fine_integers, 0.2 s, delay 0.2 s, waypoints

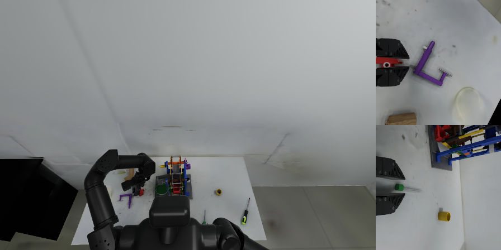R 106 -196 31, 88 0 -47, -3 -100 -6, 27. L 319 282 54, -16 30 -94, 84 54 3, 16. Camera -91 -56 1232, 67 -3 -74, -2 -100 2
10611,-19648,3117,-26583,926,-15957,2747,31924,28230,5416,-13546,-24973,-2731,1592

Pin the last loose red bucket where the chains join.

11648,-19807,2465,-26489,730,-15940,2690,31707,28719,4283,-13748,-24834,-2744,1452
